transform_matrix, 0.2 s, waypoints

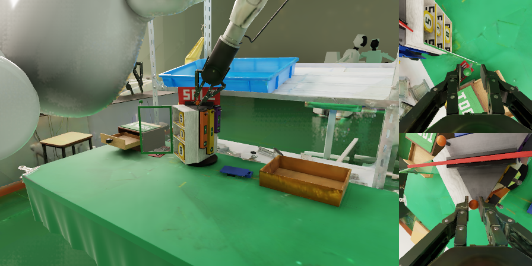R 400 -32 254, 4 51 -86, 38 -80 -46, 16. L 359 224 279, -9 -46 -88, -82 54 -20, 32. Camera -435 -534 422, 82 49 -28, 51 -86 0
right matrix: 0.923 0.381 0.042 0.400 0.308 -0.801 0.514 -0.032 0.229 -0.462 -0.857 0.254; gripper: 0.016
left matrix: -0.564 -0.820 -0.093 0.359 -0.706 0.537 -0.462 0.224 0.429 -0.195 -0.882 0.279; gripper: 0.032

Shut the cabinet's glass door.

right matrix: 0.924 0.381 0.042 0.400 0.307 -0.801 0.514 -0.033 0.229 -0.462 -0.857 0.253; gripper: 0.015
left matrix: -0.590 -0.802 -0.089 0.366 -0.711 0.569 -0.413 0.226 0.382 -0.180 -0.906 0.282; gripper: 0.033
